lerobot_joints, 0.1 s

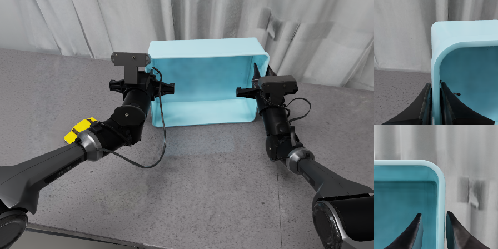R joints 17 119 -80 0 -50 2, 588 -130 181, 94 24 24, 25 -97 0, 22. L joints -27 100 -76 94 32 -105, 517 162 178, 96 9 -25, 9 -100 0, 3. Camera 3 -29 636, 62 11 -78, 17 -99 0
{"right_j1.pos": 17.1, "right_j2.pos": 118.9, "right_j3.pos": -79.6, "right_j4.pos": 0.2, "right_j5.pos": -50.3, "right_j6.pos": 1.7, "right_grip.pos": 22, "left_j1.pos": -27.0, "left_j2.pos": 99.8, "left_j3.pos": -76.2, "left_j4.pos": 94.2, "left_j5.pos": 32.4, "left_j6.pos": -105.1, "left_grip.pos": 3}

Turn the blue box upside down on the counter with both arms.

{"right_j1.pos": 16.8, "right_j2.pos": 114.0, "right_j3.pos": -81.5, "right_j4.pos": -0.3, "right_j5.pos": -29.2, "right_j6.pos": 3.0, "right_grip.pos": 22, "left_j1.pos": -27.0, "left_j2.pos": 99.8, "left_j3.pos": -76.2, "left_j4.pos": 94.1, "left_j5.pos": 32.4, "left_j6.pos": -105.1, "left_grip.pos": 2}
